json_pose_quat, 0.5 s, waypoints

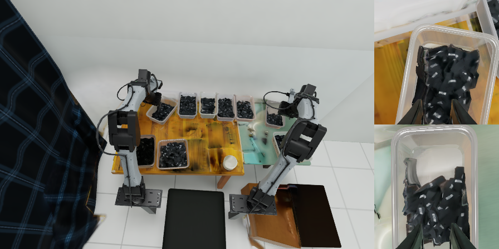R 469 -451 102, 44 3 -90, -19 -97 -13, 25. L 486 236 122, 41 -20 -89, -27 -96 9, 25. Camera -163 42 969, 52 2 -86, 6 -100 1
{"right": {"position": [0.469, -0.451, 0.102], "rotation": [0.042, -0.968, 0.110, -0.220], "gripper": 0.025}, "left": {"position": [0.486, 0.236, 0.122], "rotation": [0.074, 0.964, -0.125, 0.223], "gripper": 0.025}}

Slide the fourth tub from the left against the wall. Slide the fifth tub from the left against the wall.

{"right": {"position": [0.435, -0.486, 0.111], "rotation": [0.035, -0.965, 0.107, -0.238], "gripper": 0.026}, "left": {"position": [0.457, 0.290, 0.123], "rotation": [0.109, 0.945, -0.219, 0.218], "gripper": 0.026}}
